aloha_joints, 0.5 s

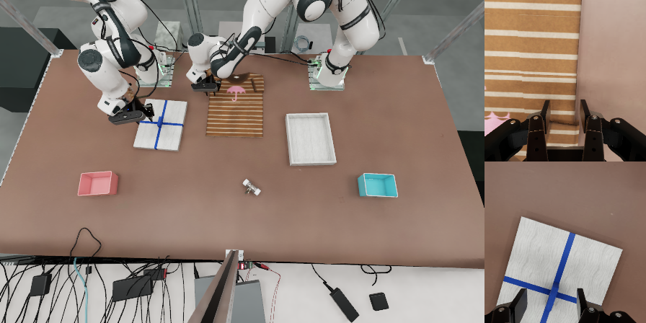R joints 50 -18 -35 -147 -14 132 12, 410 -419 203, 1 0 -100, 24 -97 0, 56. L joints -78 45 0 -88 0 132 -80, 140 -161 41, -1 3 -100, 3 -100 -3, 40. Camera 872 33 1034, -31 -1 -95, -2 100 0
[-1.365, 0.787, 0.002, -1.528, 0.006, 2.299, -1.403, 0.45, 0.869, -0.322, -0.612, -2.573, -0.246, 2.305, 0.201, 0.63]

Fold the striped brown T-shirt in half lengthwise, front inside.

[-1.366, 0.845, 0.002, -1.494, 0.005, 2.342, -1.405, 0.45, 0.869, -0.322, -0.612, -2.573, -0.247, 2.305, 0.201, 0.63]
